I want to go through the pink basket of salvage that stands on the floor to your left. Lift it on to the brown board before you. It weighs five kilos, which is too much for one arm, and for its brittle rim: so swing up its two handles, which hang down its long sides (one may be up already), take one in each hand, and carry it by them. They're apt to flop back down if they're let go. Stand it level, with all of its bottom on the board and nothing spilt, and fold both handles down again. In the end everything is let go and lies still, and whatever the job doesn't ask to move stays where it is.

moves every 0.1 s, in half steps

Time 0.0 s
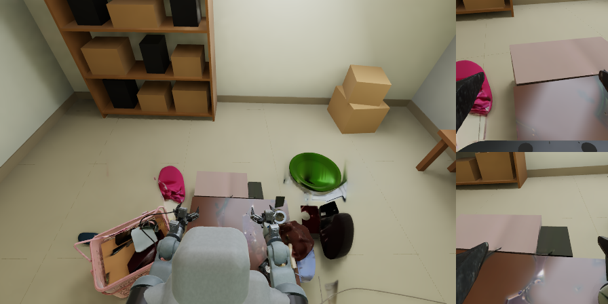C546 R543782418486526596599503514101e561777257 L445786422518529594598501481102e419777260

R491504506500498498500 L492500489501500504500
R481508509497498496500 L486498478501500508500
R461520521495496493500e534500533 L467496451505502517500e439466450
R442526528494494491500e541502548 L452494431507502527500e423448428
R417536535492488487500 L440498409506504534494
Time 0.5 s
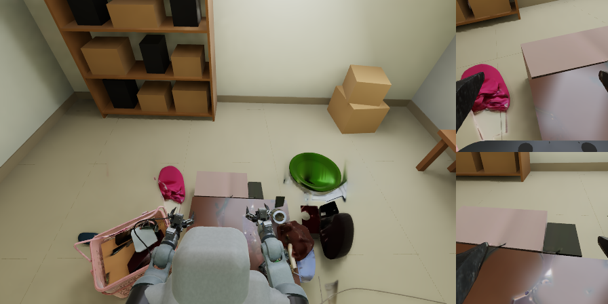C546 R534786423485531594599498517101e566777264 L437785411515528595597516480101e409769250

R403542539491486483500 L432492402506504537494
R399542536493484481495 L416494403507504539493
R395544528493482481495e515502577 L415492405505506540500
R393544513493480481494e524496571 L403494411503504540495
R391542503496478478500 L401492420503504538500
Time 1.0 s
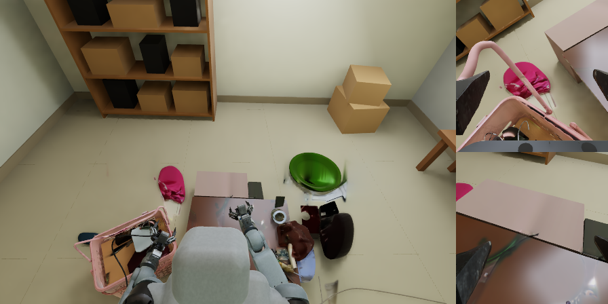C546 R509797429477539589593483532096e568779281 L416783388510526596584549478093e396746228

R391538482498474476500 L394494425503504538494
R393534470500470474500 L390494430501504540500
R396528453503466471500e533486539 L385498433501504540494
R401524444507464470500e539484538 L384494437501504538500
R407520433511458468494 L380496440498502537495
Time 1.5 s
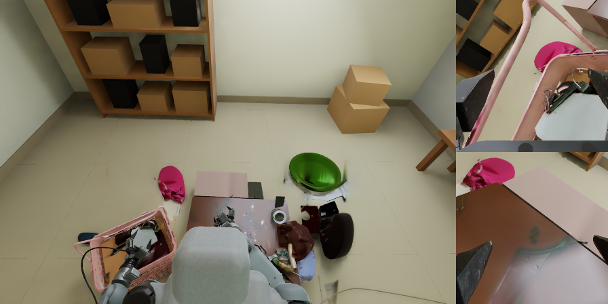C546 R483804418463545582573460555095e573776291 L390780372506526596562575476085e393725216

R410514424513454469494 L378494442498502537500
R417510419519452468494 L376494442498502537495
R416508415523448468500 L375492445498502537500
R420508412527444467500 L375490447498504535495
R424506412531442468500e535472539 L375490447496504535500
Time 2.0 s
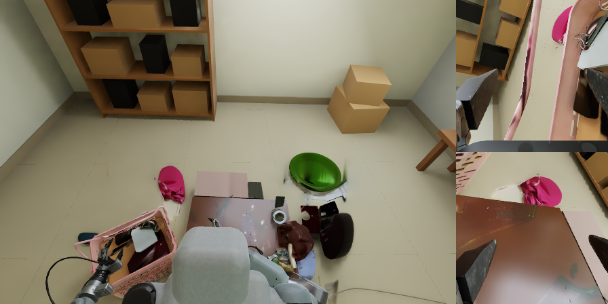C546 R462807398442543569528431567088e585769301 L361777359502527596534590473079e393715213

R429508407535440470495e528472536 L371490447496502535495
R429508405536440472495 L373486449498502535500
R433508406540438473495 L374486451498504533495
R433504406545436476500 L374486451496504533500e465470518
R448508420539446481500 L387488457497502529495e461460519
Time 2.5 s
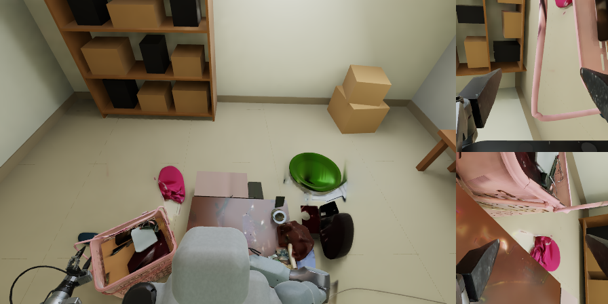C546 R444808374420538545478410538083e590762311 L332773348499529596504596471073e388711215

R458508434534456486500 L408492459496502523500
R472506458525472492500 L436498470496502515500
R481504475513482496500 L456496481498500511500e474462515
R490502488506492497500 L480498491e480464512
L495506493
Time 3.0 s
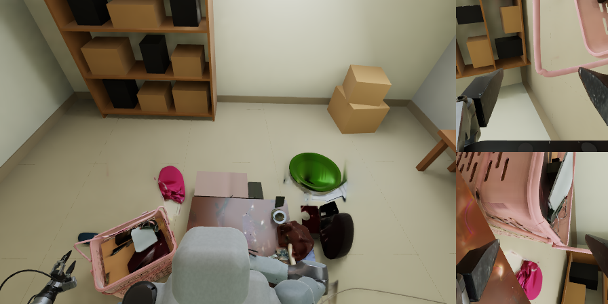C546 R439809366414537535467407518083e589760317 L320771343497530595494595470071e382705218

L499504496
hold
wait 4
R495502509 L499502504
R489508516500498498500 L499504508
R476518537501494496500 L501504520500500500492e477476518
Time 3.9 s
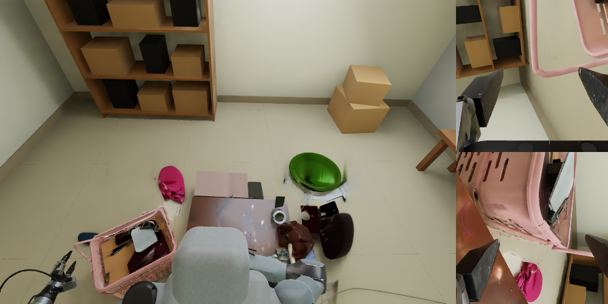C546 R437810367414538534466408518083e587760319 L320772344496530595494595469070e381704219

R467526554501494494500 L501506528502500500492e470472524
R461530568501494492500 L505510532500500500487
R459534566501494492500 L503512530498500500491
R457532566501494492500 L503508532500500500486
R456534562499496492500 L504504536502500500490e476490524
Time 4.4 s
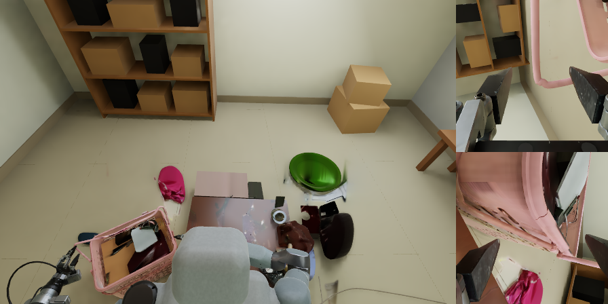C546 R425817380414543528460410514083e573761330 L320774352496530595494595469052e376702224

R457528554499496494500 L503506532500500500488e474486527
R459526544497496494500 L505508530500502500492
R463522535497498494500 L502510524500500500492
R464518528497498496500 L500506526500500500495
R469514518 L500504524500500500495
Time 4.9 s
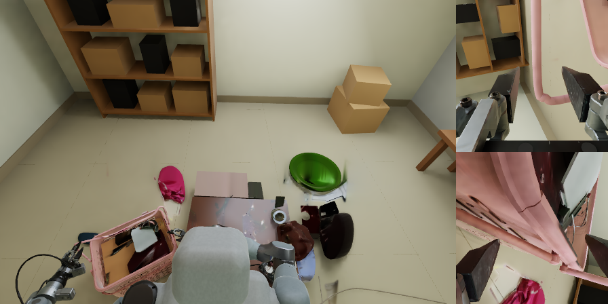C546 R414821388415546524456411514083e559760337 L321776358496531595494595469040e371701229

R472512515496500499500 L498504525e483496521
R483504505 L497506521e483494521
R494498499 L501506518
R507486483499500506500 L498506513
R515478471498500513500 L498504514
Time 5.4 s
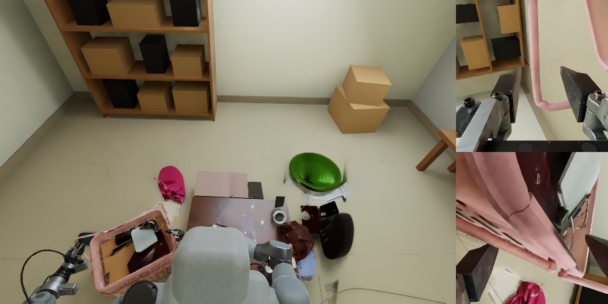C546 R412821388414545523457411516083e557761336 L321778362496531595494595469038e369701232

R522484453498500513500 L497502517502500500493
R524492441498502513500 L499500516502500500493
R525494431496502513511 L498500511500500502486
R526494425494504511511 L499498506500500502490
R522484429494508513509 L501498504500500500485
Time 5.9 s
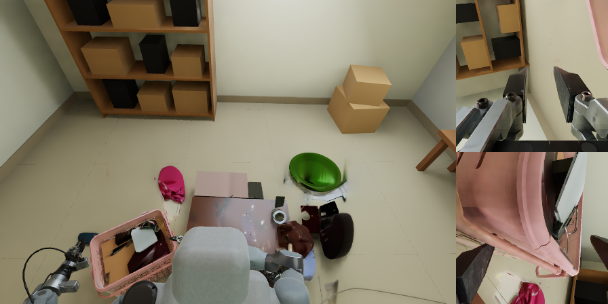C546 R419819377411538526466408518091e568764329 L320778364496531595494595469025e367701234

R520476428495510515500 L501498504500502500489
R510464427495512519494 L501496504502502500479
R504454430498514523493 L498496502502500500484
R496450444498512523479 L500498502500500500492e495492505
R492450457497512521482 Le495490505
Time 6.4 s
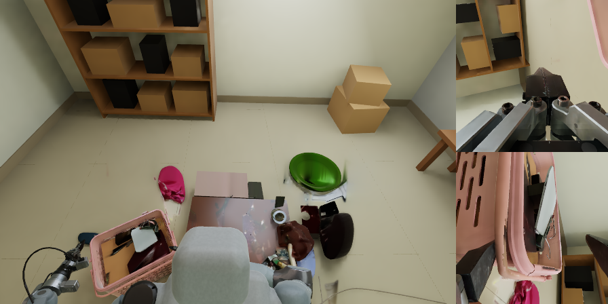C546 R421808361410522536486404523079e575769314 L320778365496531595494595469000e367701234

R486454476501508518472
R483460487500506514481
R482466501502504510473
R480466503502504510481
R479470510502502510472
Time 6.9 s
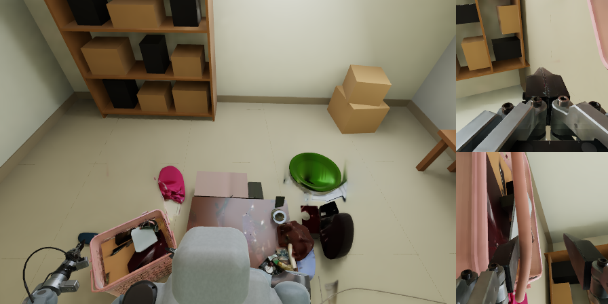C546 R417799359409512540497403522040e572771311 L321778365496531595494595469000e367700235

R478472514501502508481
R476466526503502508474
R472456535505500507482
R470452548505500505479
R469450556502500502487
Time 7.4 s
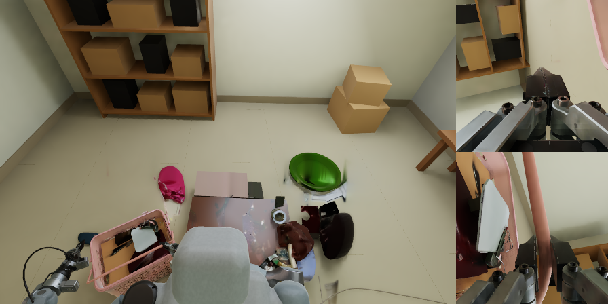C546 R410789367409506541502402519012e566772315 L321778365496531595494595469000e367700235

R468454562502500500489
R467460565504500499489
R465470567502500502489
R465478569502502502490
R475488553 Le495492507
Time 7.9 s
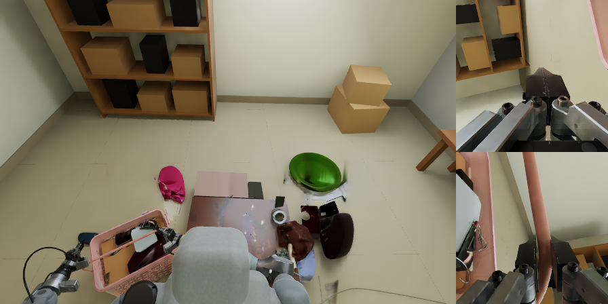C546 R401780382409505541502401517012e557769324 L320778365496531595494595469000e367700235

R484494535e481486530 Le495490507
R493498517e493488519
R497500509
R499500504
R501500504
R501500504
R501500504
R501500504
R499500504
R499500504
R501500504
R501500504
R501500504
R501500504
R501500504 L498504500499498494514
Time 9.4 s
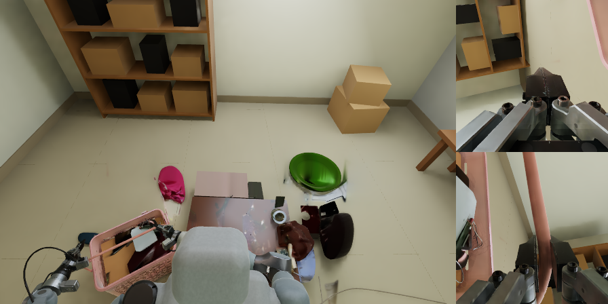C546 R400780384409505541502401517012e555768328 L320778365496531595494595469000e366699236

R501500504 L494506499498496488506
R501500504 L487512498495490472507
R501500504 L479516497491484459500
R501500504 L476518500489482449512
R501500504 L472518501490482443511
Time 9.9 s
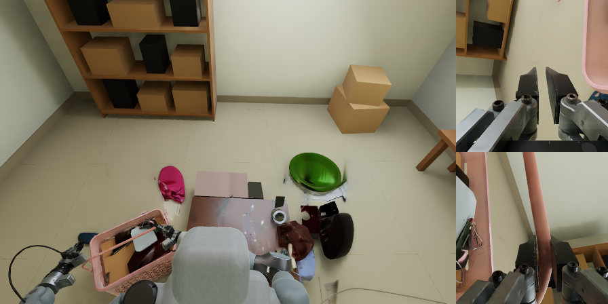C546 R400780384409505541502401517012e555768328 L317781365497537593532588466012e364698239

R501500504 L471524497488480441517
R501500504 L470526493488480443511
R501500504 L476528492488480443516e491518516
R501500504 L476532490488478441511e496532511
R501500504 L479528494492476441516
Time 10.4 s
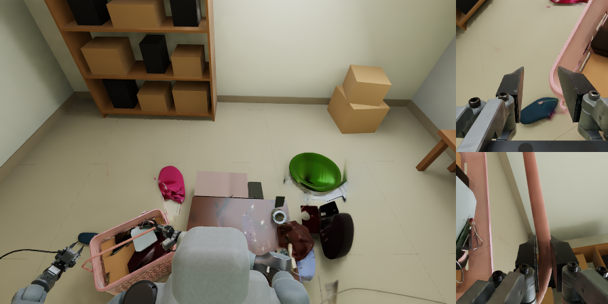C546 R400780384409505541502401517012e555768328 L312788364503547588580552470034e361699245

R501500504 L483530493490478443512
R501500504 L488536488488478443516
R501500504 L488536488490476443511e495536519
R501500504 L492538487490476441516e497542519
R501500504 L492534489490476441512
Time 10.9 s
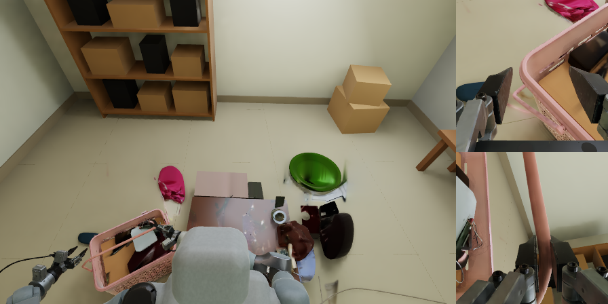C546 R400780384409505541502401517012e555768328 L310797362512552585599499487057e358706251

R501500504 L494536487488476441517
R501500504 L496536487486476442511
R501500504 L499538484486476442516
R501500504 L501538484486476444511
R501500504 L503538481484476444516
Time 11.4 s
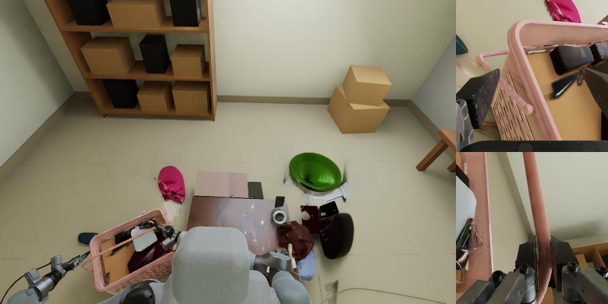C546 R400780384409505541502401517012e555768328 L312807358523553582584447511079e357713259

R501500504 L505536483484476444511e504552526
R501500504 L504530487487478449513e506550525
R501500504 L504526489488480455508
R501500504 L501518492491486469507
R501500504 L499510496495492481500
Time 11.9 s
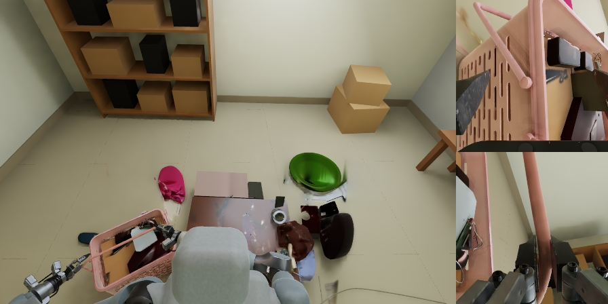C546 R400780384409505541502401517012e555768328 L314813354531552580555422530094e358722264

R501500504 L498504498499496492500
R501500504 L498502500
R501500504
R501500504
R501500504
R501500504
R501500504
R501500504
R501500504
R501500504
R501500504
R501500504
R501500504
R501500504 L503506508
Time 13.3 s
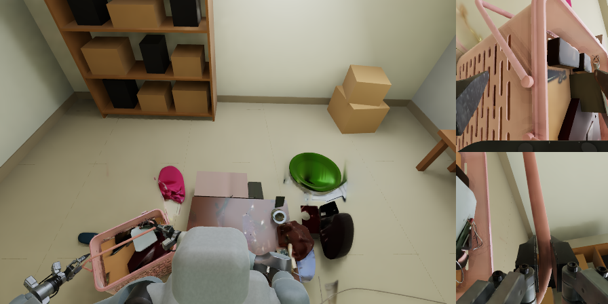C546 R400780384409505541502401517012e555768328 L313814355531552580553421531095e358724265

R501500504 L506510513
R501500504 L513520526
R501500504 L519528537
R501500504 L522528543
R501500504 L519526541
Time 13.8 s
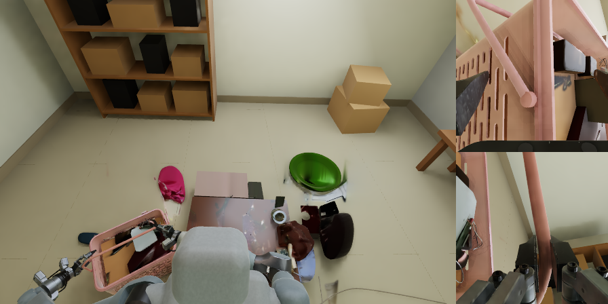C546 R400780384409505541502401517012e555768328 L317820362531552580553421531095e359728268

R501500504 L516522536502498500500e499508520
R501500504 L514518532e497502521
R501500504 L512518522499502504500
R501500504 L507508527501502506500
R501500504 L497500529504500513500
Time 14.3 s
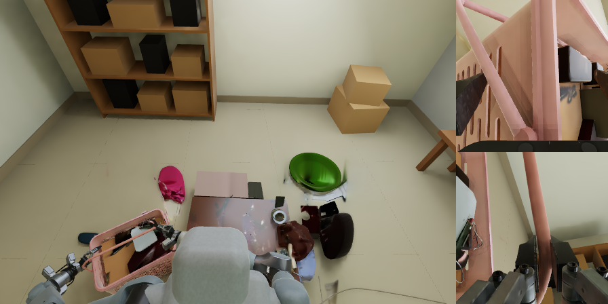C546 R400780384409505541502401517012e555768328 L319823369528552581556423531095e359729271

R501500504 L489496530508500523500
R501500504 L485488531509504531500
R501500504 L484482537510508535500
R501500504 L486470539512516534500
R501500504 L490464538512522534500
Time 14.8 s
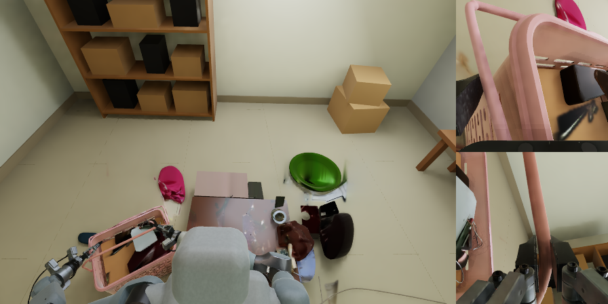C546 R400780384409505541502401517012e555768328 L315820377519551584578440519095e358727270

R501500504 L491456530512526532500
R501500504 L494450521509528531500
L497444509509530529500
L502442498509532527500
L504444485505532528500
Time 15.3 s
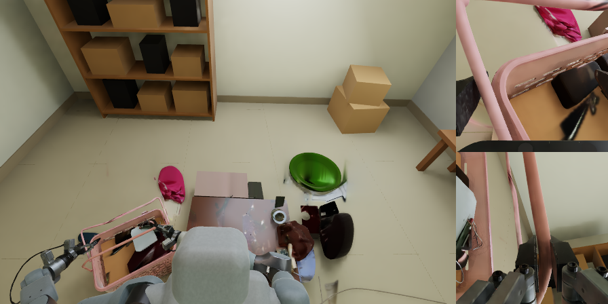C546 R400780385409505541502401517012e555768328 L314808379527550582592463492096e355719274

L503442479503532528500
L508446478501532528500
L510452474497530529500
L510454476495530531500
L510452486496530533500
